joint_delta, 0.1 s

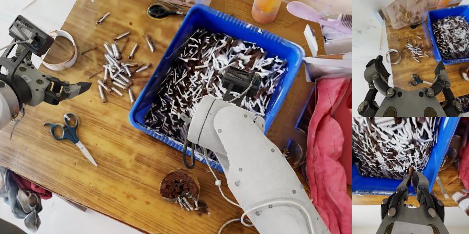R joints -16 -63 11 -84 -25 54 75, 490 -112 76, 26 -3 -97, 6 -100 5, 6. L joints 89 -85 -92 -128 79 -8 -64, 456 230 175, 81 -14 -57, -18 -98 -1, 121. Camera 208 -123 1008, 28 13 -95, 43 -90 0

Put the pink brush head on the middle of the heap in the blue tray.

R520466519589525450508494
